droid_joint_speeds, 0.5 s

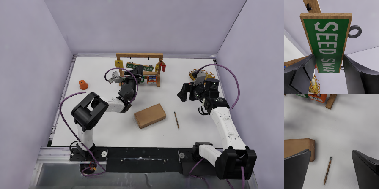R joints -1 63 49 -24 -25 -6, 313 -236 196, 71 41 -57, 37 -91 -20, 78. L joints -41 110 52 73 -36 -69, 443 30 241, 98 -6 19, -19 -21 96, 55. Camera -149 10 974, 50 0 -87, 1 -100 1

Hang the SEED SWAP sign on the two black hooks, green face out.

[-0.06, -0.05, -0.14, 0.19, -0.05, -0.10, 0.13, 0.05, 0.13, 0.17, -0.32, -0.04, -0.42, 0.53]
